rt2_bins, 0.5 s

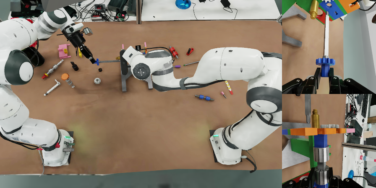R 430 14 311, 71 6 -70, 69 7 72, 30. L 415 280 281, -63 -56 -53, -59 -9 80, 17. Camera -177 3 1172, 39 0 -92, -1 -100 0

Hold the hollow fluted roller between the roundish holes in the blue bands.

0 128 128 116 128 128 128 254 128 128 128 128 128 128 255
